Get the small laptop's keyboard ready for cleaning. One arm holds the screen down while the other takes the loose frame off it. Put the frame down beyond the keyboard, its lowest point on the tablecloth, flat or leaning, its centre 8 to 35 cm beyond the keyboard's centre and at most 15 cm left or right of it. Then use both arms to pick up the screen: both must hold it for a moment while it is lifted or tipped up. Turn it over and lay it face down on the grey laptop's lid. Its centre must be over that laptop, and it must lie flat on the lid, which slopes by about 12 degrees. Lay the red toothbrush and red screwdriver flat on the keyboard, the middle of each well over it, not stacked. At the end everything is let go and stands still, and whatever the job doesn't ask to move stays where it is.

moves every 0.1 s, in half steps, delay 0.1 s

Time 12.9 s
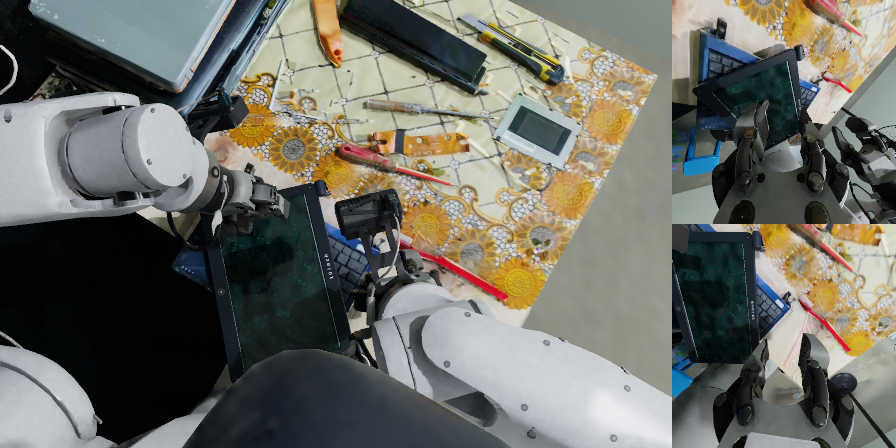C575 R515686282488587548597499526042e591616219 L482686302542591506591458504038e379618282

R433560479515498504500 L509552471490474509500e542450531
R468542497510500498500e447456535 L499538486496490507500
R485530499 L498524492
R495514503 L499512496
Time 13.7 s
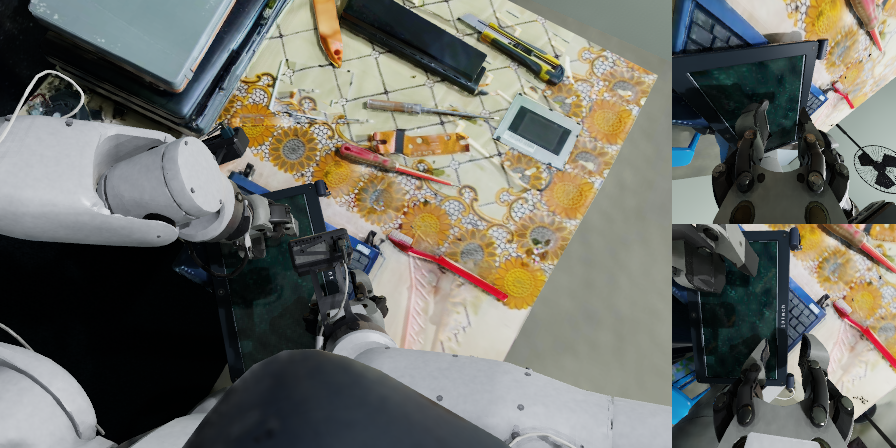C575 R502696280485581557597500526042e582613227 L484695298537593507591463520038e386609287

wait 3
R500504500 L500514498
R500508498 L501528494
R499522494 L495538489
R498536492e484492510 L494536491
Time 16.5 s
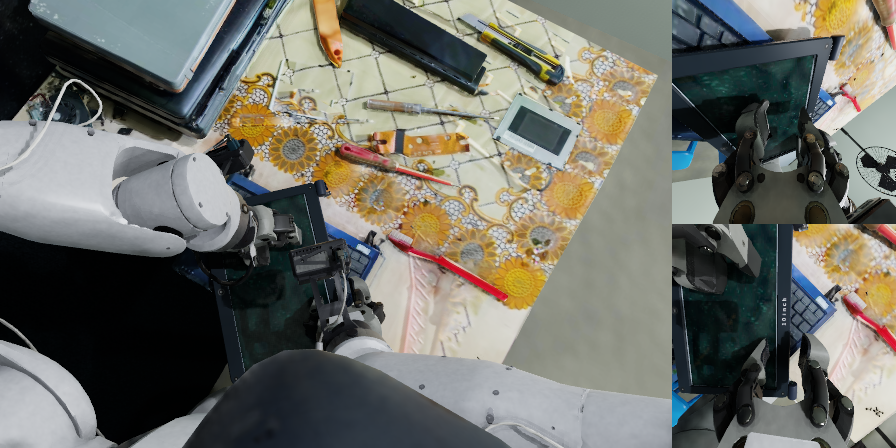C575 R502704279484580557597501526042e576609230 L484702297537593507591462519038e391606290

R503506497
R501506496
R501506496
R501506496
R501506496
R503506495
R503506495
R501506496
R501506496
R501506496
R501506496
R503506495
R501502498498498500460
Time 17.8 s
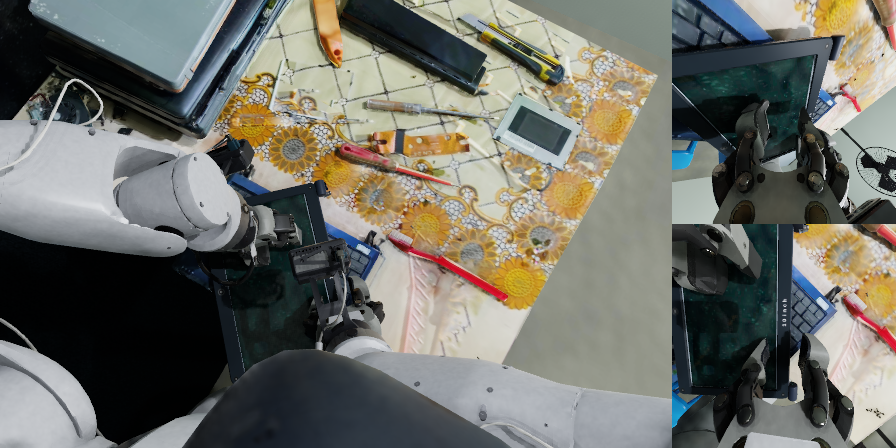C575 R502704279484580558597500526042e574606230 L485702297537593507591462519038e391605290

R500500500498498500460
R504502501498502499472e484478500
R500498500498502499485e484482502
R500496500501498498485
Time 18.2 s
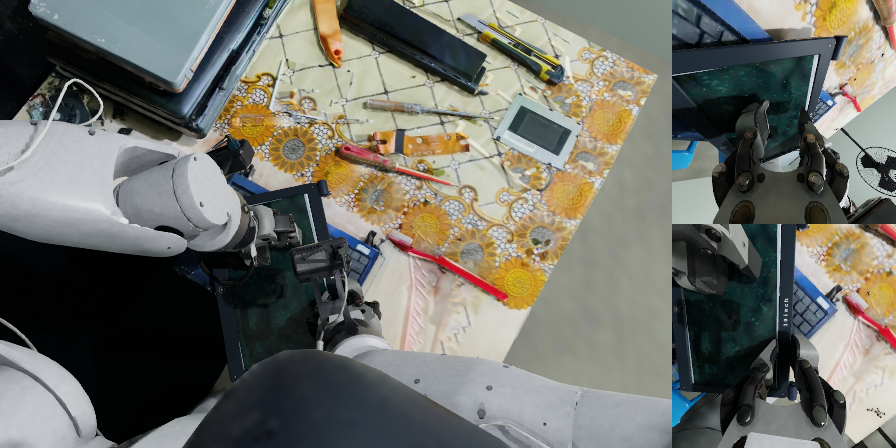C575 R502704279484581556597501526016e573604230 L485702297537593507591462519038e391605290

R500498500502498500485
hold
hold
hold
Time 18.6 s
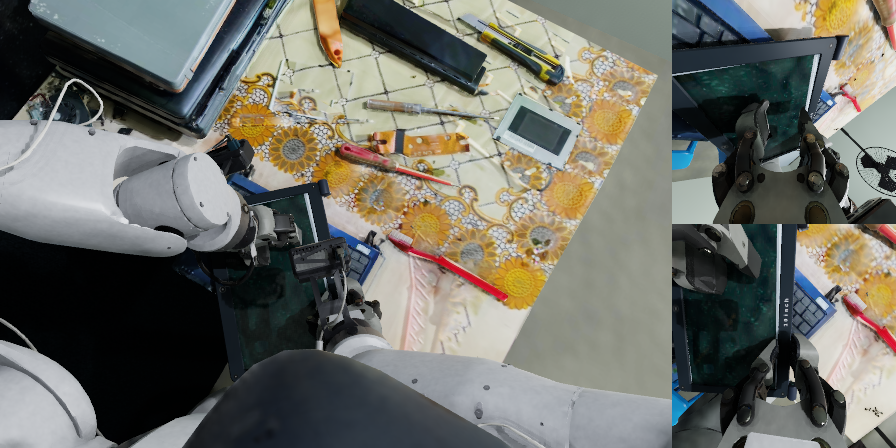C575 R502704279484581557596500526016e572603230 L485702297537593507591462519038e391605290

R498496499
R498496499 L500502500
R498486499e480466495 L500504500
R498478500e477454489 L500504500
R499464504 L498504499
R499458502 L498504499
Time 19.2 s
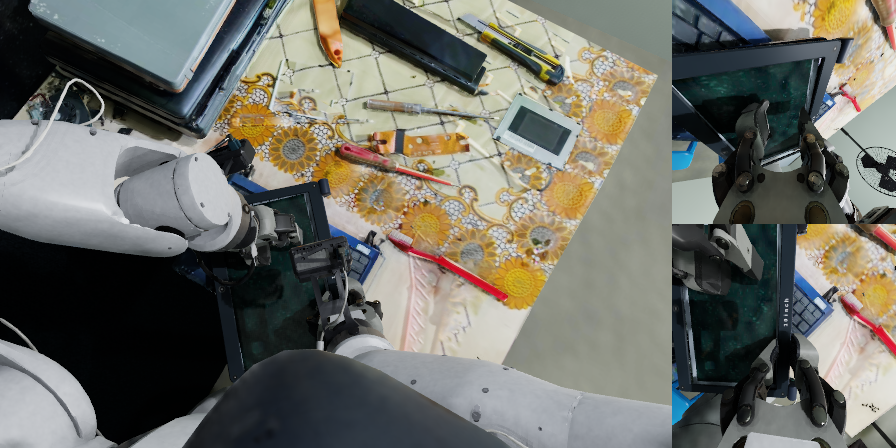C575 R503701279484581556596500526016e570598228 L485702297537593507591462519038e392605290

R495458503 L498504499e508486500
R495464503e485460479 L498504499e508484500
R494476501e478462485 L496498499
R499486502 L495494497
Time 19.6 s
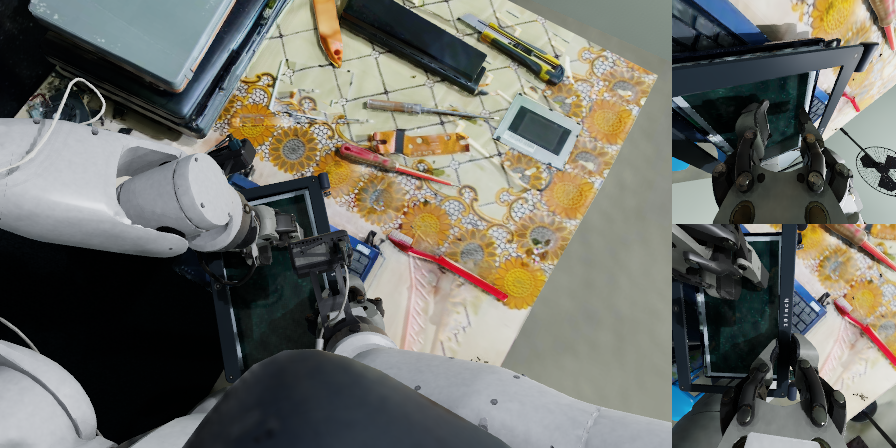C575 R502694279484581556597501526016e569592225 L485702297537592508590462519037e392603290

R498494500 L498468499
R498496499 L501442498
R496496501500502500490e483484496 L506422501
R497496505e481484496 L509414502e483464465
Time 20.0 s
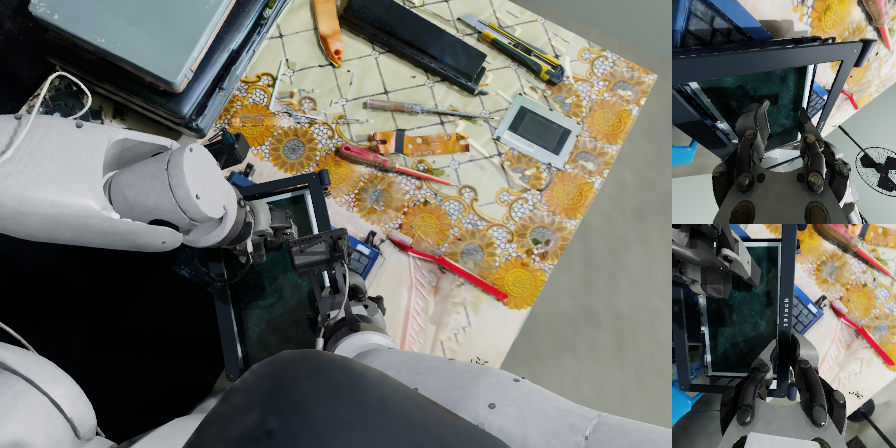C575 R502693279485581557597500526016e567589224 L483695296535593507591464520037e389602287

R502494533504512501490 L507430502502504491500e479472466
R507492554505522505490 L497452503502508491500
R504494583506528507490 L479474489492520477500
R505494606508532506490e465524535 L468484479487530462500e424528417
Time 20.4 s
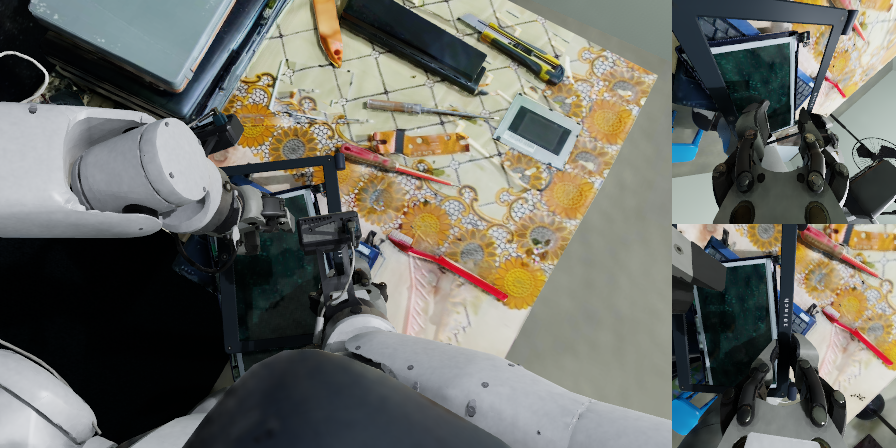C575 R504693287490580560599501514016e564590226 L482683297539592505591460515037e384600280

R502498617508530506490e454528540 L460496446480534441500e467406378
R502502621507528504490 L414506434482538434500e486364367
R504508620507526504490 L385520408486528423500e491388370
R502510621507526504490 L371530385490518416500e491430403
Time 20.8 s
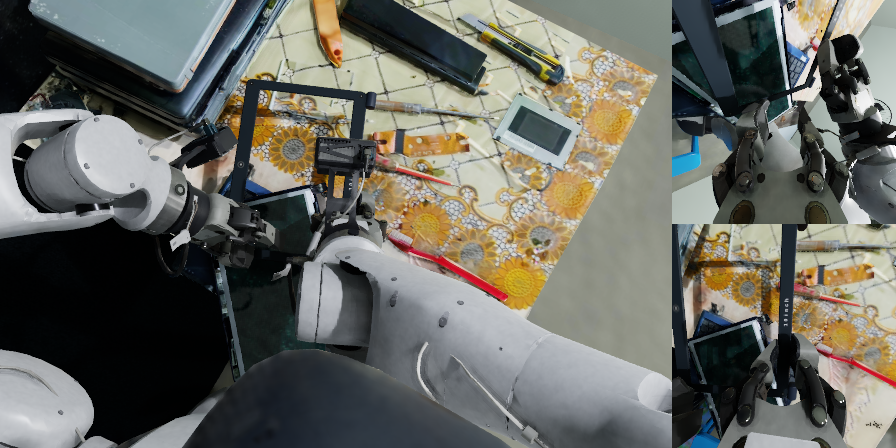C575 R506692307500577564600505494016e558595232 L481683291560579489580440506037e376600270

R502514619505528505490 L379542358497502410500e487480448
R500514619505528505490 L391552337502490405500e473542492
R500516609505528505490 L420560322506476404500e461618526
R499516599507526504490e439588529 L448564311503466403500e461690551
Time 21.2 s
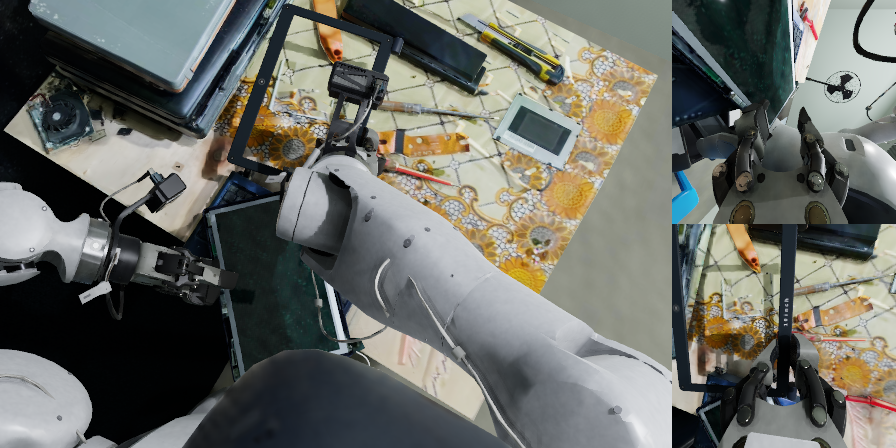C575 R508695335513574566596508472016e546609241 L467692278588546490546411497037e374598263

R496512567505518505490e460576520 L478560322496470415500e485722574
R491512539501514506490 L499554334491474422500e520744590
R490506517501506504490 L502538362485484438500e530706573
R488508501499502506490 L501528385482490453500e533664552
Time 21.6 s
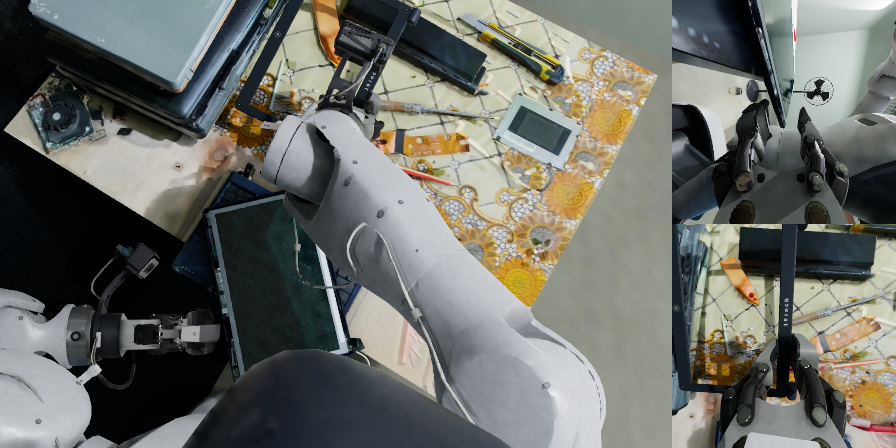C575 R509696348520572567592510461016e539622245 L463703264598516506517402493037e371620270

R494502499 L501516419485498471500e526606533
R496498501 L503508460491502488500e516548517
R496498501 L502502493
R496498501 L504498499
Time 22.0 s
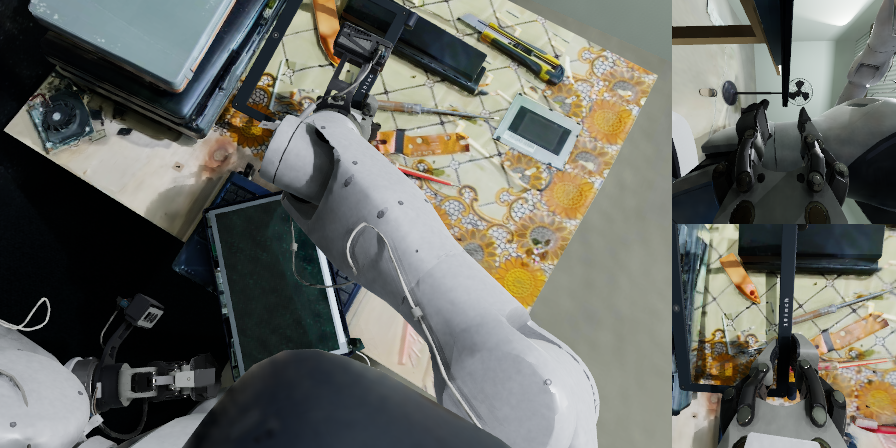C575 R509697347520572566591511461016e539624245 L463707251600501509501400500037e375638276

L504496499
L504496499
L504496499
L503498497
L501498498
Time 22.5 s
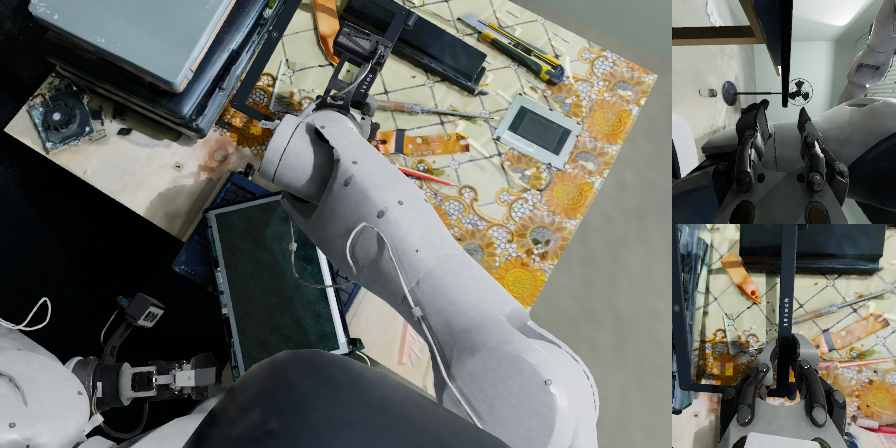C575 R508697347519572566591511461016e539625245 L463706252600500509500400500037e375638276

hold
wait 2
R495506503
R491512504
R484526504
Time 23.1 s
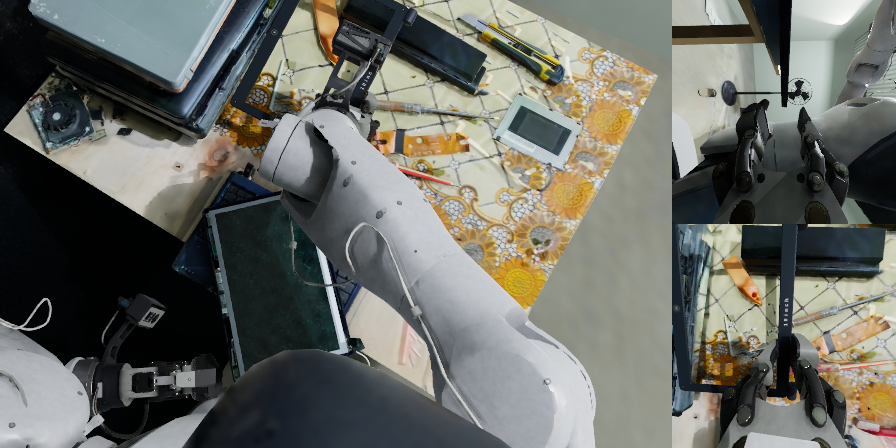C575 R508697348520572567591511461016e539627245 L464706251600500509500400500037e375638276

R481536505
R483544498497502505490
R488544493496502507490
R495528495
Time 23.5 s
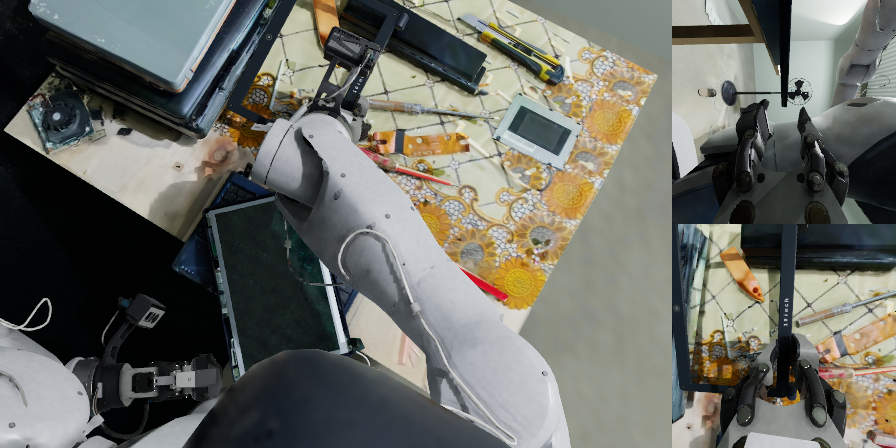C575 R506703350520571567591511461016e538637246 L464706251600500509500400500037e375638276

R498514499
R498508499
R500504498
hold
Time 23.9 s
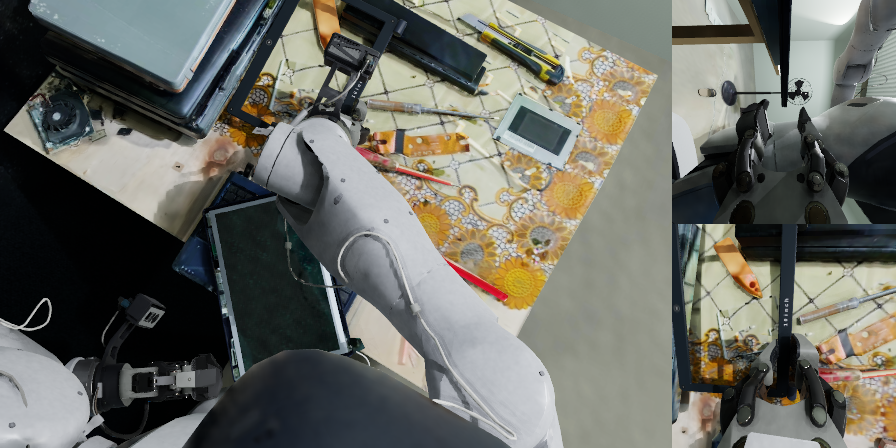C575 R505706350519572567591512461016e537641245 L464706251600500509500400500037e375638276

hold
hold
R500500498500500500521 L507500502500496500500
R500500498500500500521 L515500503500490500500
R500492500500500500517 L529500501500488498500
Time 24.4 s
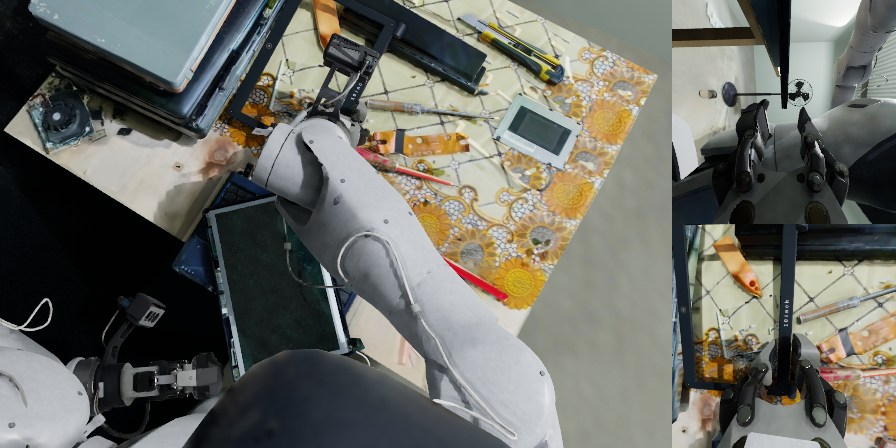C575 R505706349519572567591512461026e538640245 L464706252599500511500400500037e375639276

R502482500 L539500499498488499500
R503462487500498508500 L542498504498492500500
R506448472499494515500 L542498504
R519446444501486531500 L536498506
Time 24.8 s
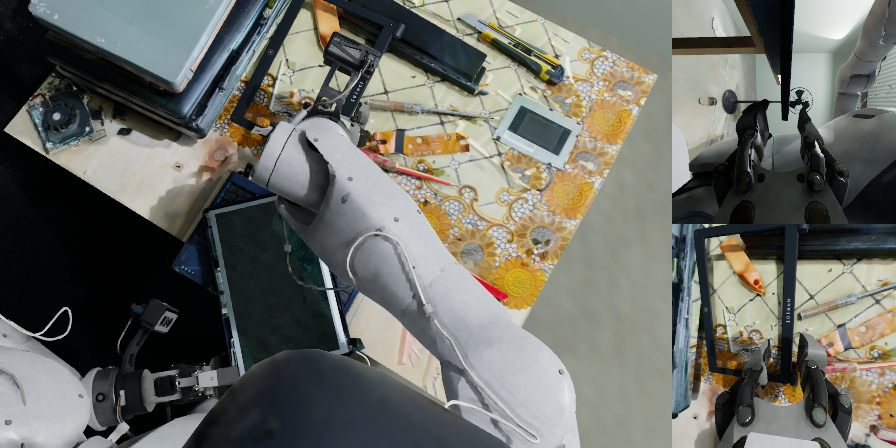C575 R504701347515574566591516462036e544638244 L472707252598501518501400501037e377643277

R525452416503478547500 L530498505
R536462393500476560500 L520498505
R539468381499474564500 L513498503
R540478377499474564500e652524373 L507500502
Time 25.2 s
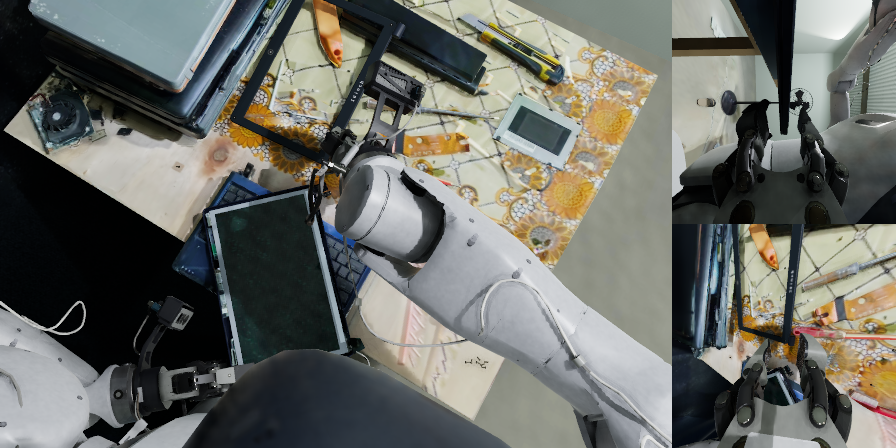C575 R506692329476571566585548479036e576636233 L476706253598501518501400500037e378645279

R541482379499476564500e621534364
R531494383497476563500
R524504387497476563500
R514512390497476563500
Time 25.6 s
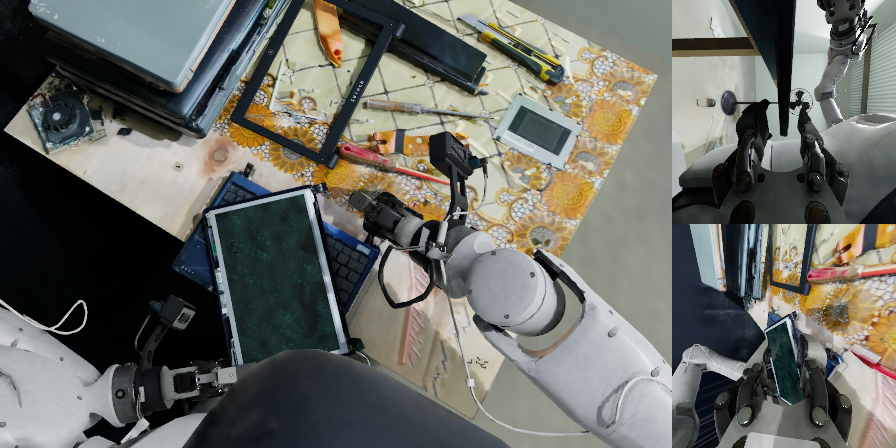C575 R509687304433549556556583494036e599643209 L477706253598500518500400500037e379646279

R513518392497476563500
R509520399496476559500e503568427
R509524409494480553500e493566444
R506514441497488538500
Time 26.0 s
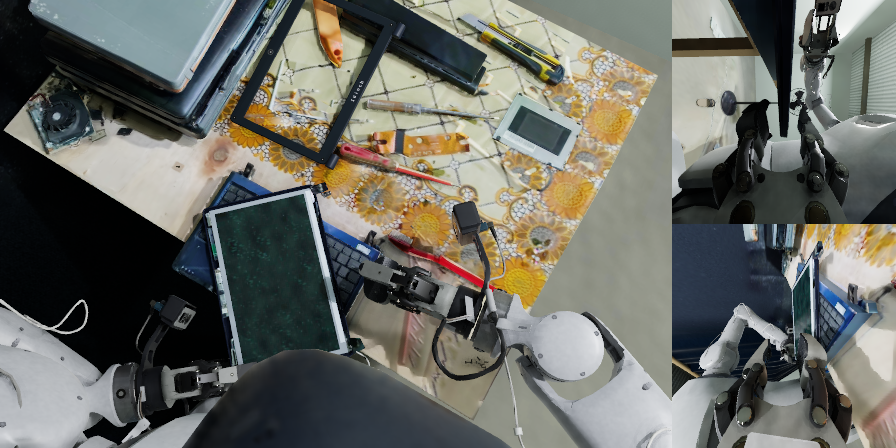C575 R509688282409513539515599501036e603655192 L477706253598500518500400500037e379646279

R504514464497492523500
R503504485498496511500
R501504496
hold
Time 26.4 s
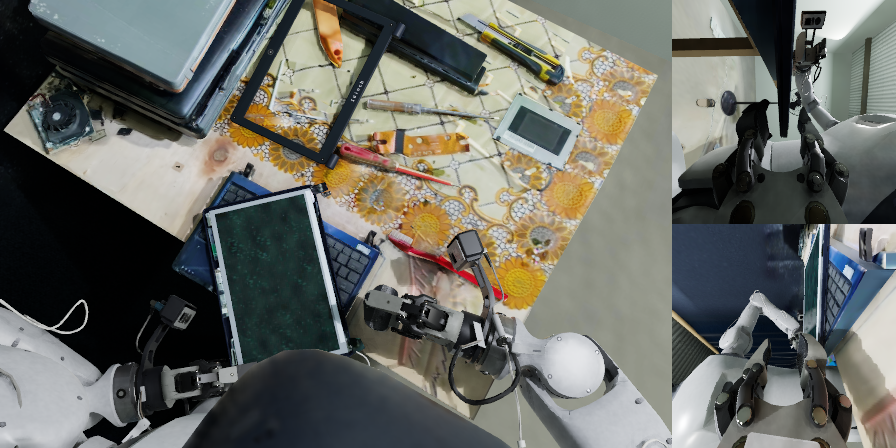C575 R510690275406500534500600500036e602660188 L477706253598500518500400500037e379646279

hold
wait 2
L500500500500500500464
L500500500500500500464
L500500500500500500476
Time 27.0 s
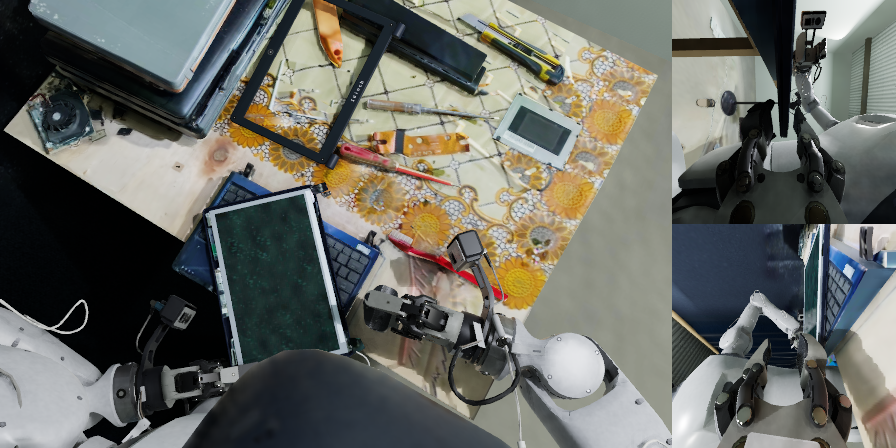C575 R510690275406500534500600500036e602660188 L477706253598500518500400500018e379646279

L500500500500500500490
L500500500500500498490
L500500500500500498490
L498492499
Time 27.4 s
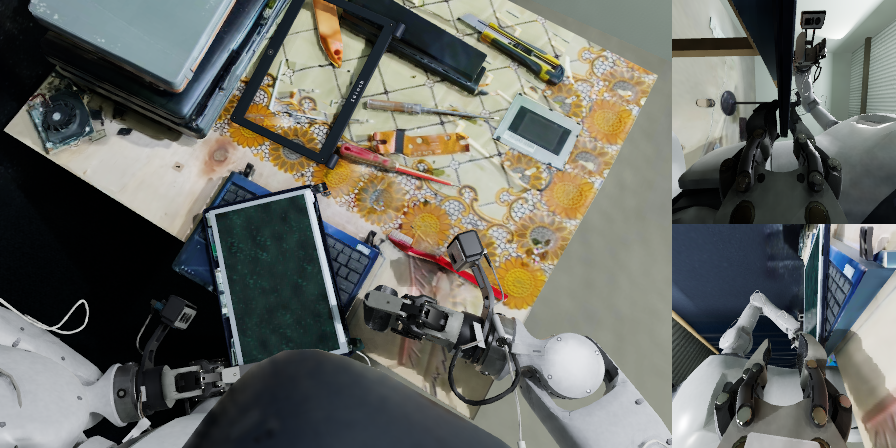C575 R510690275406500534500600500036e602660188 L477706254598500518500400500011e379646279

L498486499
L496470499
L494458499
L492452502500504500490
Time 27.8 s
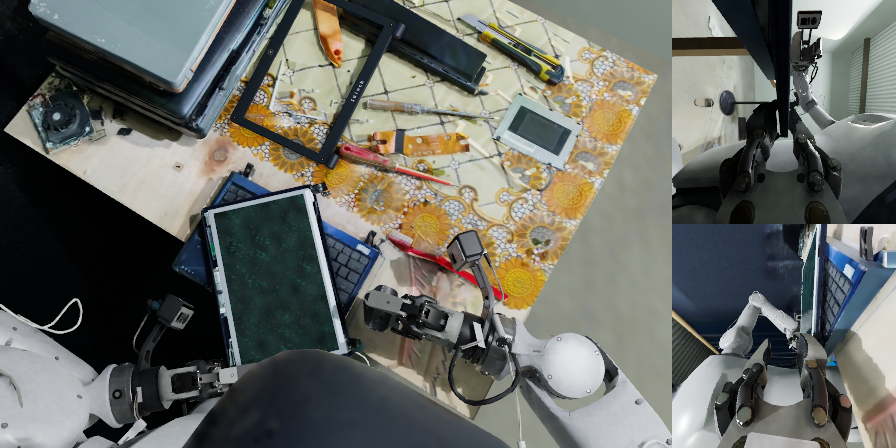C575 R510690275406500534500600500036e602660188 L477702253598500518500400501011e377642278

L490452502502506500490
L482462511504516499490
L475472514502526500490
R499500502 L467480526506530499490
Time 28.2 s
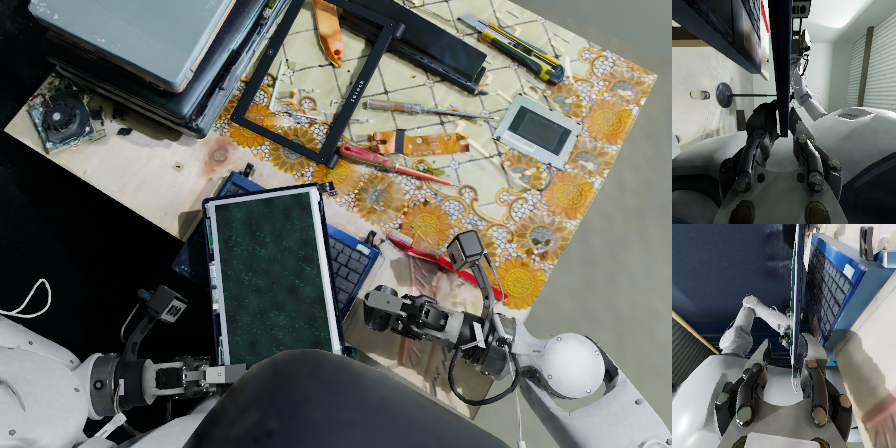C575 R510690275406500534500600500036e602660188 L474694253600500507500400502011e372630273

R497500503 L469482526507534504490
R496500501 L478490522505520497490
R479500507 L475484523504522491490e456528385
R460500514 L472480521503530487490e470534419
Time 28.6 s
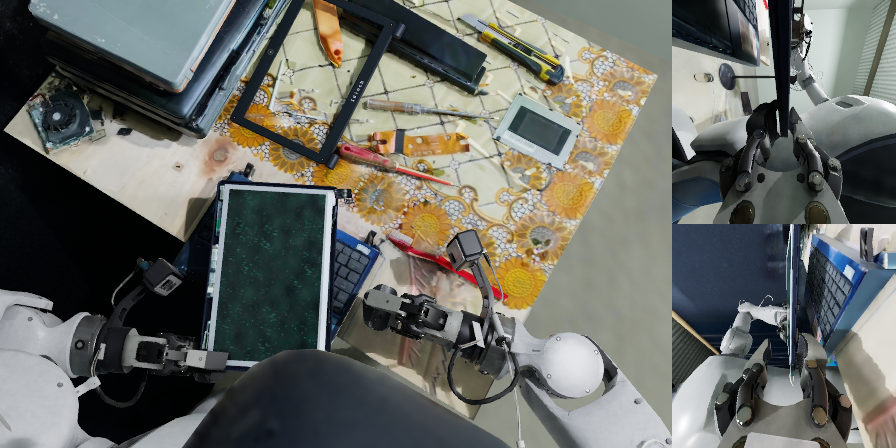C575 R509690276406500534500600500036e601661189 L468693256599504488504400499011e368621264

R440500517 L481476523503528487490e485530454
R430500519 L484480520504520491490e493520481
R434500518 L493492514505506497490
R442502516 L499498506
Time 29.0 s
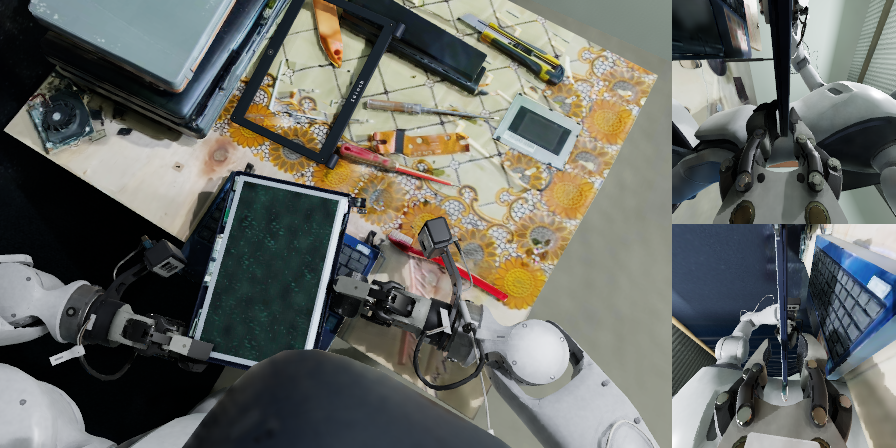C575 R499689280406500535500600500036e598663195 L464690258596499473498400499011e364625255

R459504510e480522519
R472502505e486518510 Le493514473
R489500505 Le493514473
R497500503 L501496504
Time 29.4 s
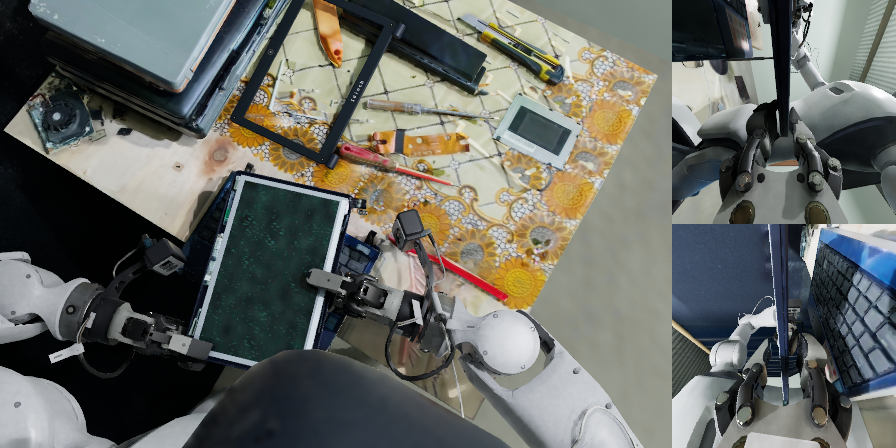C575 R492690282406500534500600500036e595666199 L464690259596500473499400498011e364626253

hold
hold
hold
hold
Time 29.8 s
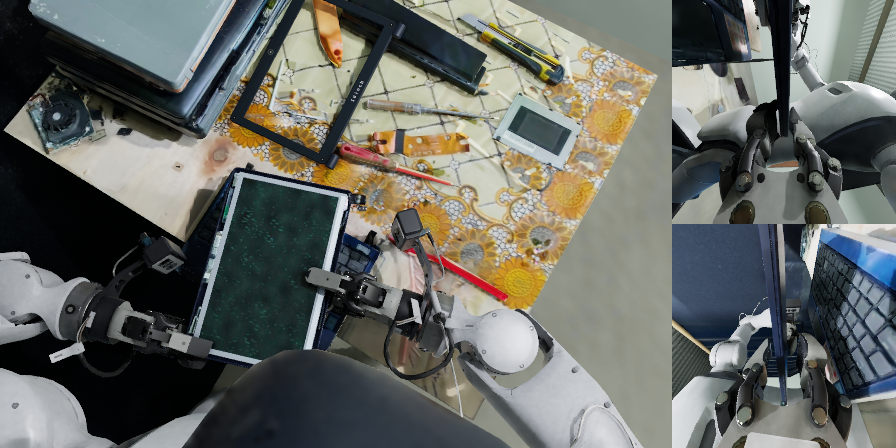C575 R491690282406500534500600500036e595666199 L464690259596499473498400498011e364626252

hold
hold
hold
hold
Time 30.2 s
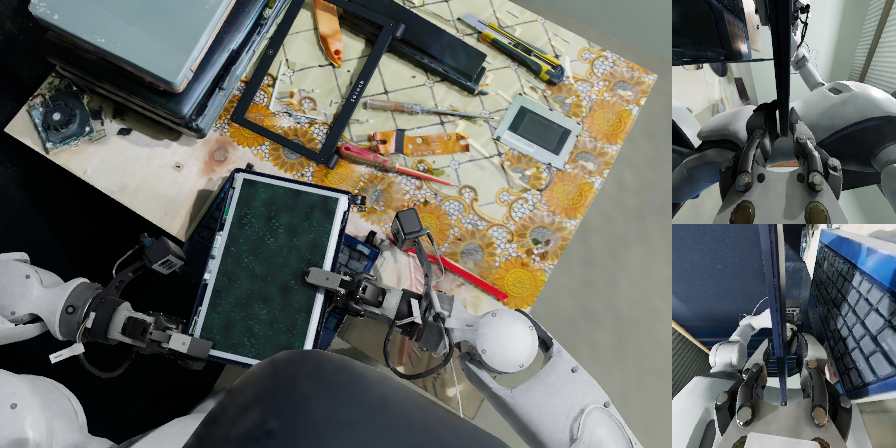C575 R491690282406500534500600500036e595666200 L464690259596499473498400497011e363627252

R500500500500500500464
R500500500500500500464
R500500500500500500478
R500498500500500502490
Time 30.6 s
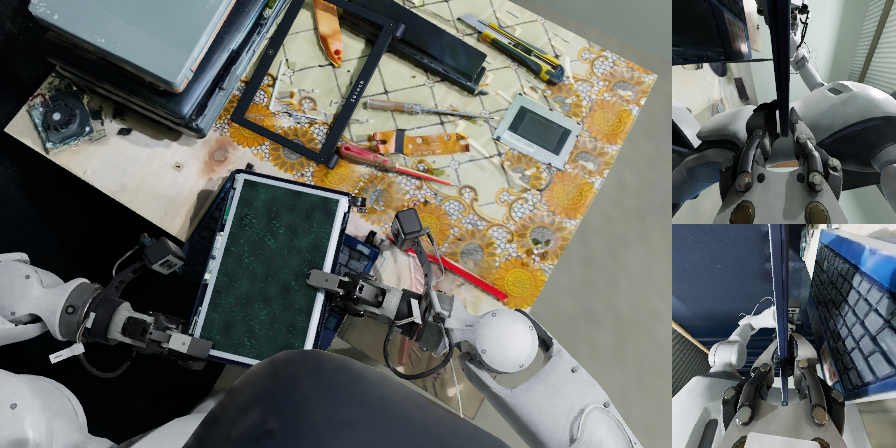C575 R491690282406500534500600500011e595666200 L464690259596499473498400498011e363627252

R500498500500500502490
R500498500500500500490
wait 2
L500500502500500500520
L501500504500498500520
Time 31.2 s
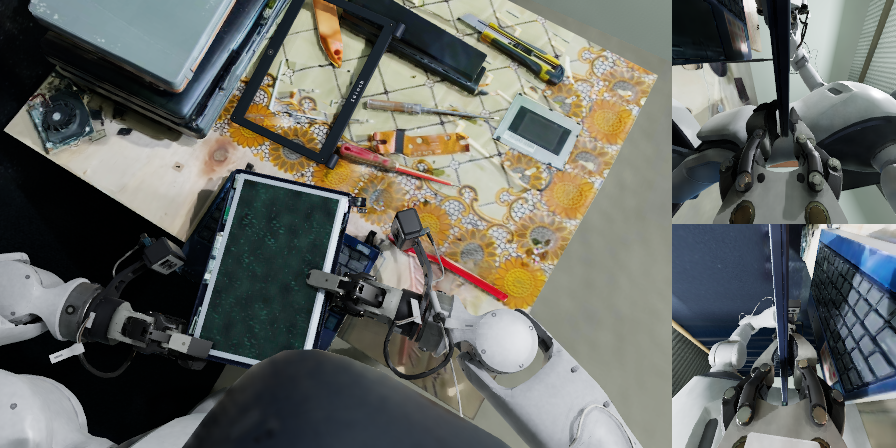C575 R491690282406500534500600500011e595667200 L464690259596499473498400498013e363627251

L504500517498484500516e492514450
L507502529498470500500e489522420
L509500539498458500500
L512500549496450501500
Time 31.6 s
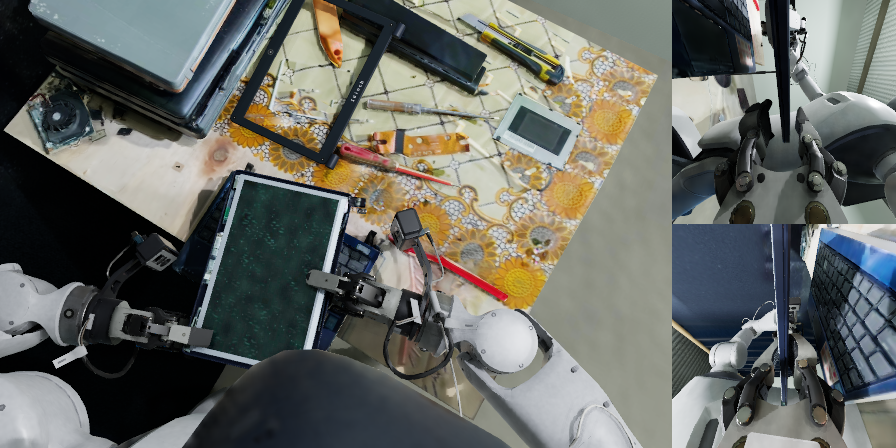C575 R491690282406500534500600500011e595667200 L465690264599499488499400498030e362630241

L511498547496450499500
L510498543496454499500e515534391
L508500531496468499500e517532409
L504496524498478499500
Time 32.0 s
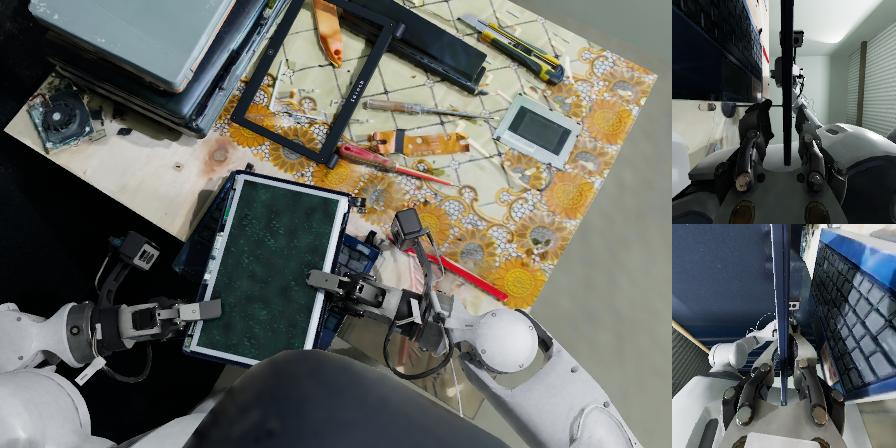C575 R491690282406500534500600500011e595666200 L467690273598500521500400500030e363634223

L502498510500490500500
hold
hold
hold
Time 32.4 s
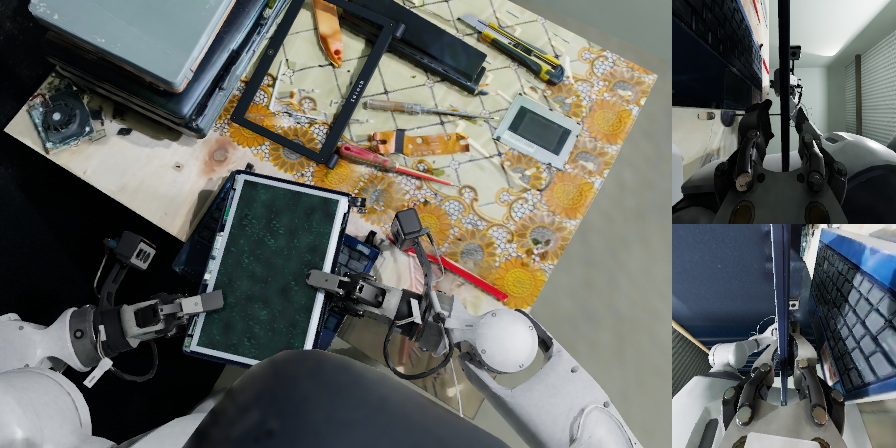C575 R491690282406500534500600500011e595666200 L467690275596500527500400500030e365636217

hold
L500502500498500500470
L500502500498500500470
L500502500500500500483
L500502500500500500490
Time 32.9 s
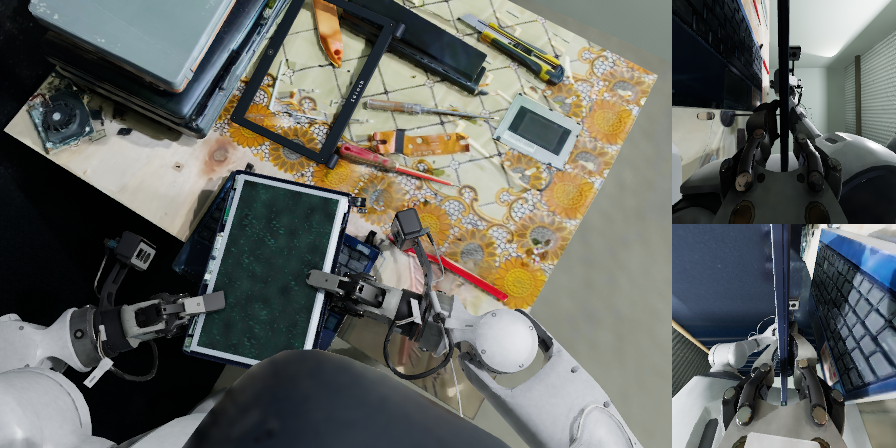C575 R491690282406500534500600500011e595666200 L467690275596500527500400500011e365636217

L500500500500500500490
L500500500500500500490
R499498502 L500498500
R499496502 L499496502
R497482515 L497482513
R495470524 L495470524e501488494
R493460532 L495462530e501486494
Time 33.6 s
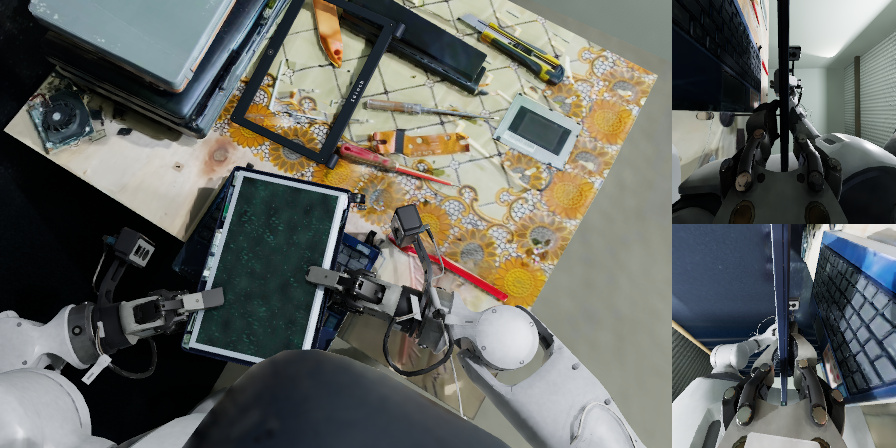C575 R491688284406500534500600500011e595666201 L467688277596500527500400501011e365635218

R491458533 L493458532
R494466526 L494468524
R496478517 L496478515
R498492509 L498490507
